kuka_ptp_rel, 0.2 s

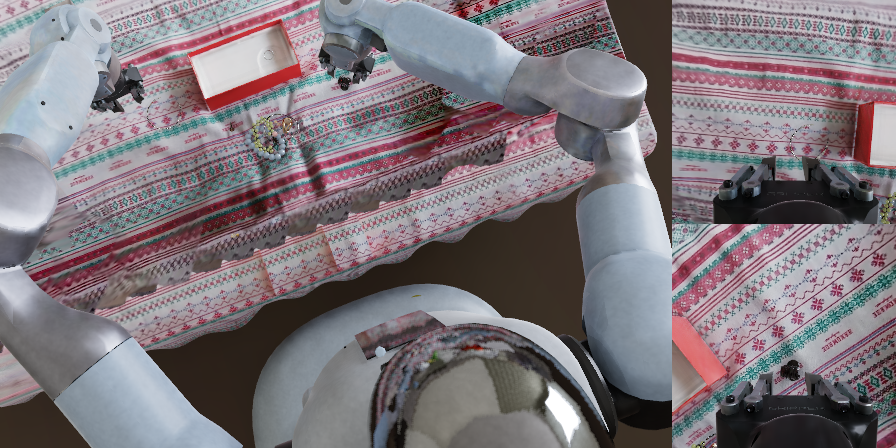R joints -2 67 -46 63 147 -12 73, 554 -121 46, 6 1 -100, -61 -79 -4, 35. L joints -39 -70 118 -58 -167 42 -25, 610 244 126, 6 0 -100, 10 -100 1, 29. Camera 125 58 1307, 14 -5 -99, -36 -93 0

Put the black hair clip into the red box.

R: PTP_REL {A1 -0.51, A2 0.80, A3 -0.40, A4 -1.92, A5 -0.62, A6 -0.66, A7 -1.45}
R: GRIP(35.1)
L: GRIP(30.3)
